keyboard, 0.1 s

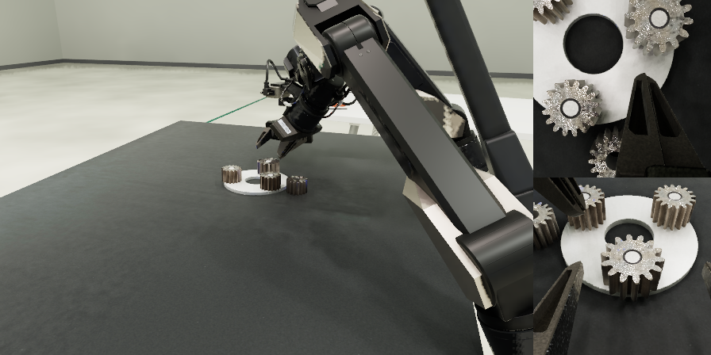R 20 272 975, -46 22 -86, -88 0 47, 77. L 30 260 894, -43 79 44, 70 -1 71, 0. Camera 332, 0 34 94, 100 0 0

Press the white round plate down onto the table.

R> a3 f5 s6 x1 L> d1 f8 s1
